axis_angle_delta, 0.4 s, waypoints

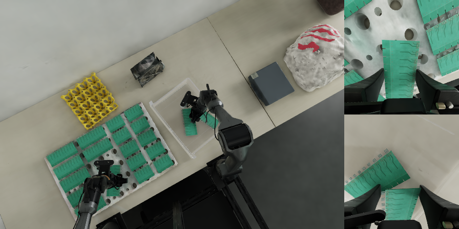R 293 -320 24, -6 16 -99, 54 -82 -17, 73. L 200 180 79, -5 -1 -100, -46 -89 3, 59. Camera 194 -121 1111, 13 -8 -99, -48 -88 0

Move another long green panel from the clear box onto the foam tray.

right position: -0.7 0.5 0.4; rotation: 0.80 -0.46 0.39 4.7; gripper: 7.4
left position: 3.0 0.6 0.4; rotation: 0.02 -0.05 1.00 41.6; gripper: 1.8
